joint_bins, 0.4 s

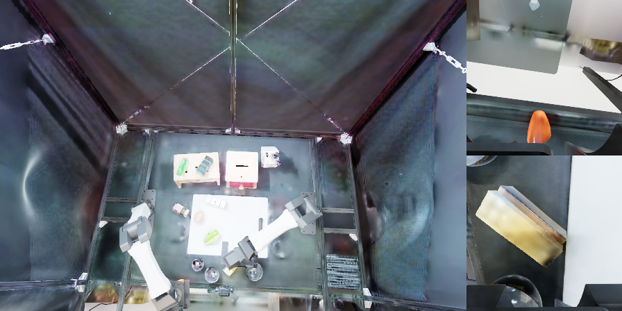R joints 36 110 76 -50 -10 35, -225 -125 29, -19 -1 -98, 98 -4 -19, 26. L joints -65 121 97 -67 0 22, -308 198 43, 3 1 -100, -11 99 0, 60. Camera -277 -31 1345, 39 1 -92, 2 -100 0

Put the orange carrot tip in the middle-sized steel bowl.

124 117 153 93 129 117 90 128 131 121 138 128 128 206
